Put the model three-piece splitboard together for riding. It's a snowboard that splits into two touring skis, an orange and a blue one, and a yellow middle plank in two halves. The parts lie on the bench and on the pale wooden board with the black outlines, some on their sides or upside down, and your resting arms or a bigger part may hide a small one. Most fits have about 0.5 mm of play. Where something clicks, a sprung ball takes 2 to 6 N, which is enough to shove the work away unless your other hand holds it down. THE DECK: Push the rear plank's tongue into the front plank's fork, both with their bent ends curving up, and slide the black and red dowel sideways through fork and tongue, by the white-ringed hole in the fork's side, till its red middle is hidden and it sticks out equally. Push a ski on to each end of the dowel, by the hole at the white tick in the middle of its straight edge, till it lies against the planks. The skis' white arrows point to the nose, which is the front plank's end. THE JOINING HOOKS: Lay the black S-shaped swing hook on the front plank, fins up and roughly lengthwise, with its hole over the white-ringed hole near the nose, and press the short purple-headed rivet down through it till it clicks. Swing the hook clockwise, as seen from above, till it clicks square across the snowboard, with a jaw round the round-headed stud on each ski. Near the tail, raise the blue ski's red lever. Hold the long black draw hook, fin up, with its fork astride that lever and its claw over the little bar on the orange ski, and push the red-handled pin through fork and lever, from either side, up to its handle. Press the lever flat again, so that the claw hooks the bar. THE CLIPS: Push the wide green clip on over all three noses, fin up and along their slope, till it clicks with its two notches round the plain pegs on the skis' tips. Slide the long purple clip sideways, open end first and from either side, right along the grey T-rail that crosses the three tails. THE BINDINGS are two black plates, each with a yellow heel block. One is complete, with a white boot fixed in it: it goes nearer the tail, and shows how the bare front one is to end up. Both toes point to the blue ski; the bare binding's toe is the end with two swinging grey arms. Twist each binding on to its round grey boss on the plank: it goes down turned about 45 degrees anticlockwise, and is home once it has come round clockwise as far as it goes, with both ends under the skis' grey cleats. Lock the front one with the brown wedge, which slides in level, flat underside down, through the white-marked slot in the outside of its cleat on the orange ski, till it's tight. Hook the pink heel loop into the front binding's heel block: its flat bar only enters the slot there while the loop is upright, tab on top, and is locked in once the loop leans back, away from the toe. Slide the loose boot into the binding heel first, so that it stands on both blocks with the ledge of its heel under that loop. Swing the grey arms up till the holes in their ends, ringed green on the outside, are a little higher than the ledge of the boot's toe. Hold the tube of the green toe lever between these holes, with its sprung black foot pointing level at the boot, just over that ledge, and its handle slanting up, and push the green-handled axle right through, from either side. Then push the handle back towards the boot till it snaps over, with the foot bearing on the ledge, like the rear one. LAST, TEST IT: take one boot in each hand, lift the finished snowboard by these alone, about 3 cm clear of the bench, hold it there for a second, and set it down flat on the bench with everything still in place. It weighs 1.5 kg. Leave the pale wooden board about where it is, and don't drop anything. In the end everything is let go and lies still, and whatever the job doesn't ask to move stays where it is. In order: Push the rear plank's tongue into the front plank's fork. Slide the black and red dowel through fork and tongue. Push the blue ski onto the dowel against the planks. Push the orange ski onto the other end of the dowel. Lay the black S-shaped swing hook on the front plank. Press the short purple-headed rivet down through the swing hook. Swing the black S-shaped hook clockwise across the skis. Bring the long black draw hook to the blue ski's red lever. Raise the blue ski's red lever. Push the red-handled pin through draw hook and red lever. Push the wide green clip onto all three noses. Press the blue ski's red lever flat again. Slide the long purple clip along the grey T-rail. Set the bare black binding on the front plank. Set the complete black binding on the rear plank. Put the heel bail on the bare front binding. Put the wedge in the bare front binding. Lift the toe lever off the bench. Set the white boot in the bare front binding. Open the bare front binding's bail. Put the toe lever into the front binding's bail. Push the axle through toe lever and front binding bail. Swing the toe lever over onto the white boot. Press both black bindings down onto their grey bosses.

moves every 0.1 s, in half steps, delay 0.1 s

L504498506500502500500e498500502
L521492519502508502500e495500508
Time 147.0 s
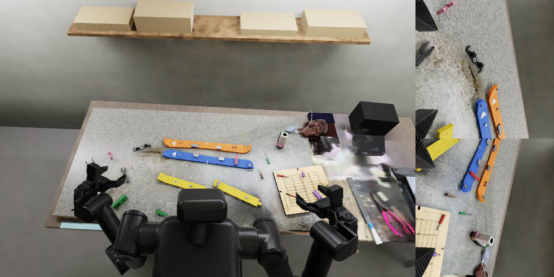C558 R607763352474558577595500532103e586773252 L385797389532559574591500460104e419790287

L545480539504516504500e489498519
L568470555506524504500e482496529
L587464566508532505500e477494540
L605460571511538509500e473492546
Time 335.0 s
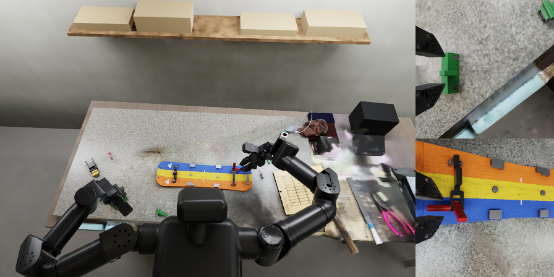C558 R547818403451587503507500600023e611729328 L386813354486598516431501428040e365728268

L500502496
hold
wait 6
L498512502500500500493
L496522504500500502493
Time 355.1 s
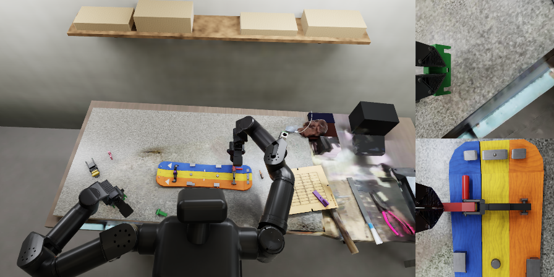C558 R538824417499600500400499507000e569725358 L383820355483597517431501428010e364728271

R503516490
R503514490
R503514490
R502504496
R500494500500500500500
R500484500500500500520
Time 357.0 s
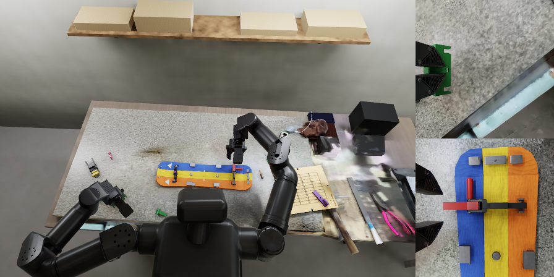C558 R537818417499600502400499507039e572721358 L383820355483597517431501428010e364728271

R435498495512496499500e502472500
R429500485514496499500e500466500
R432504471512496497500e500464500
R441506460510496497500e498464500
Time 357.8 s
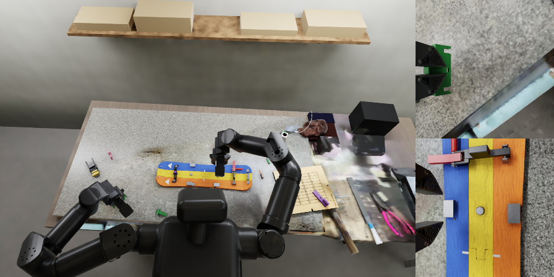C558 R516819409501599517400500506039e572710357 L383820355483597517431501428010e364728271

hold
hold
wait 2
R500508502500500500505
R498516502500500500505
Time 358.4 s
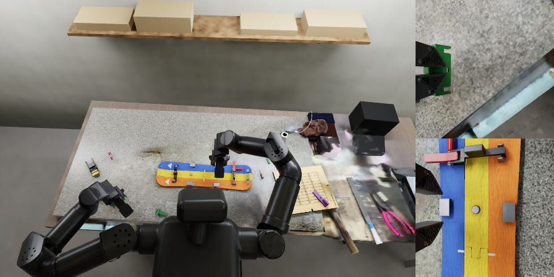C558 R516819408501599517400500505040e572709357 L383820355483597517431501428010e364728271

R500520502
R500516500
R500514502
R498516502
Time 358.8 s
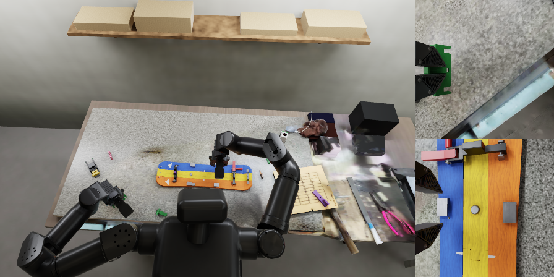C558 R516822409501599517400500505043e571711358 L383820355483597517431501428010e364728271

R500516502
R500514500
R500512500
R500510500e504516500
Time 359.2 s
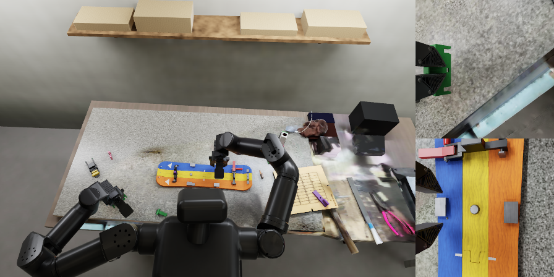C558 R516824409501599517400500505043e571712358 L383820355483597517431501428010e364728271

R500510502e504518500
R498510498
R500508498
R500508500
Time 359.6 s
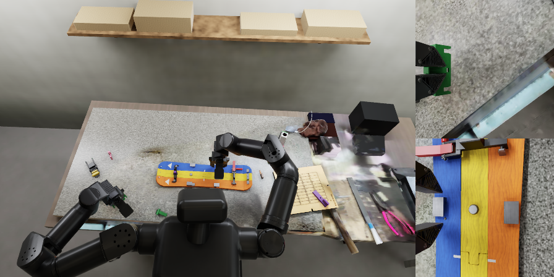C558 R516825409501599517400500505043e571715358 L383820355483597517431501428010e364728271

R500508502
R498508500
R498506498
R498506498
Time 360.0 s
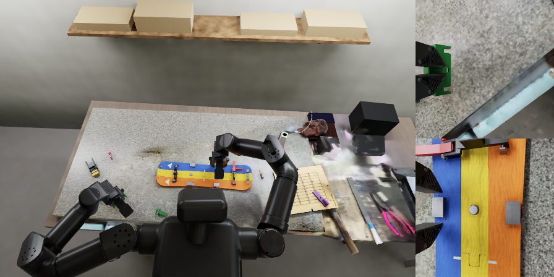C558 R516826410501599517400500505043e571715358 L383820355483597517431501428010e364728271

R500508500
R500508498
R500508498
R500506498e506514498
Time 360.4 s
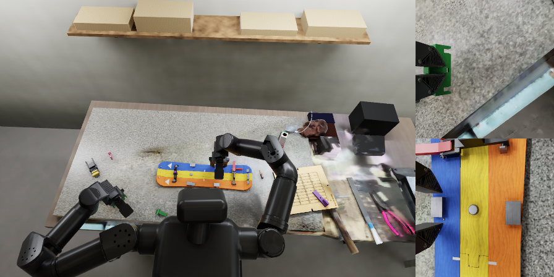C558 R516827410501599517400500505043e570716358 L383820355483597517431501428010e364728271

R500506498e506516498
R498508498
R498508500
R500504500
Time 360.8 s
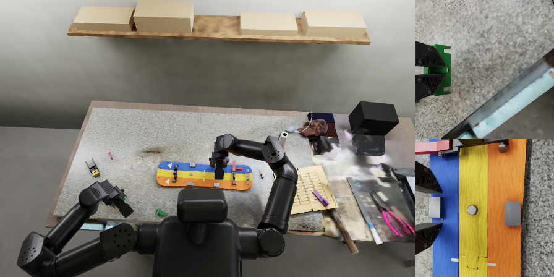C558 R516828410501599517400500505043e571718358 L383820355483597517431501428010e364728271

R498502498500500500460
R498502498500500500460
R498502498500500500466
R498502498500498500470
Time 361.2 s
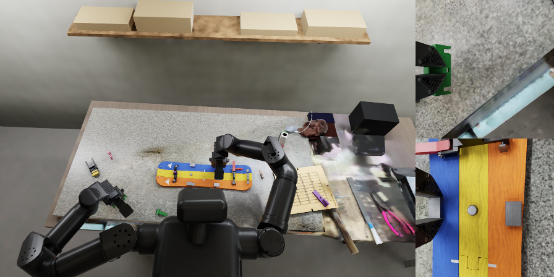C558 R516829410501599517400500506031e571718358 L383820355483597517431501428010e364728271

R498502498500498500470
R498502498500500500470
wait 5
L496500500498498500490e498496504
L486498503496494498490e495488514
L473496510492490499490e490478529
L465494521490488497490e485470545
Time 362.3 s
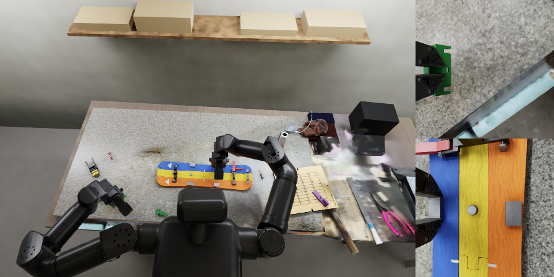C558 R516829410501599517400500506031e571718358 L382820356484598514433500426010e364727273

L466490532490484495490e484466561
L477490548489480493490e487468575
L496492560487478487490e490474589
L519494573489478481490e497484598
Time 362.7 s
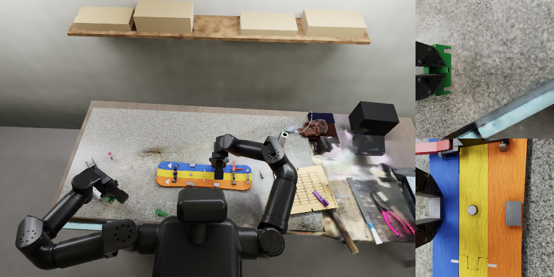C558 R516829410501599517400500506031e571718358 L377817363490599505444498417010e361721285

L544498583490476475490e503498600
L570506585490474467490e511514599
L592510586489472463490e517528595
L606510585489470459490e522540587
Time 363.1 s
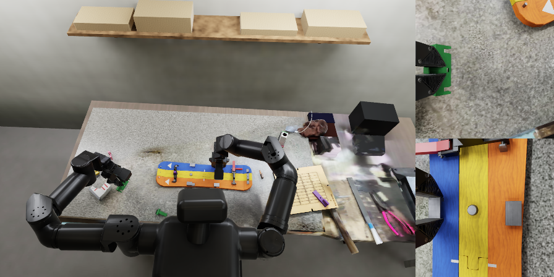C558 R516829410501599517400500506031e571718358 L387816380511599498462502408010e362722303

L614510574489472455490e527552574
L608518556487472455490e528558558
L597518543485474459490e527556546
L583514534487478465490e525548534
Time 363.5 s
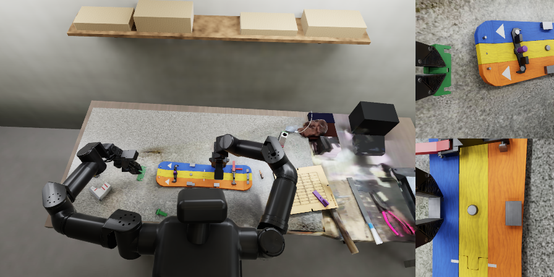C558 R516829410501599517400500506031e571718358 L409816395542590497484504401010e367730317

L562510526490484473490e520538523
L535508514493490484490e513524513
L516506503496496494490e506512506
L506502500
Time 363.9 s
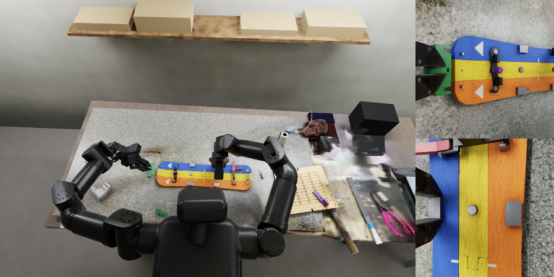C558 R516829410501599517400500506031e571718358 L419817400557582497495500400010e370737321

hold
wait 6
L506506500e500502500
L518518499e504508502
L522522496e504508504
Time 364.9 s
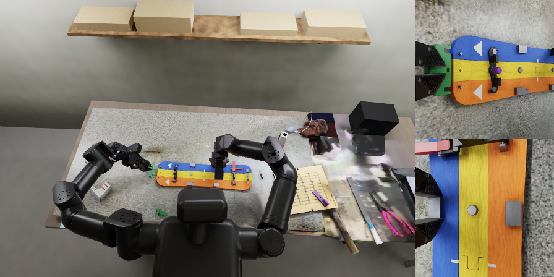C558 R516829410501599517400500506031e571718358 L421819400557582497495499400010e371737322

L516514495e502504502
L504504498
hold
hold
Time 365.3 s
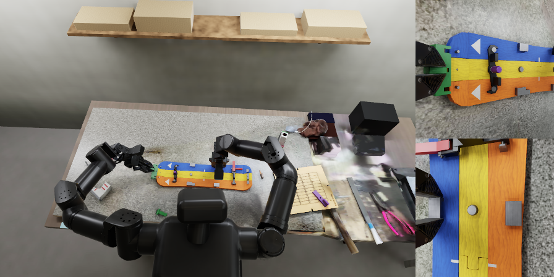C558 R516829410501599517400500506031e571718358 L422820399557582496494499400010e371738322

hold
L504502502
L506504500
L506504500
L506504500
L506506500
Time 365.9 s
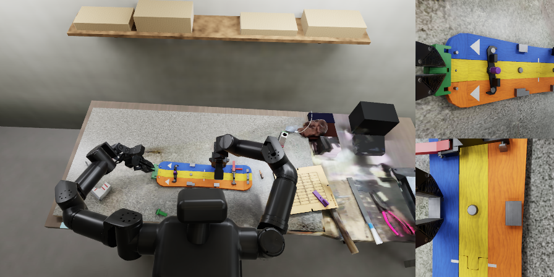C558 R516829410501599517400500506031e571718358 L423821400557582496495499400010e371738322

L506506498
L506506498
L508506497
L508506497
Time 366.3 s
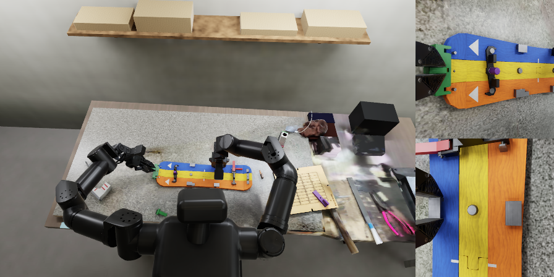C558 R516829410501599517400500506031e571718358 L424821400557582497495499400010e371739323

L508504495
L508504495
L510504497
L510504497
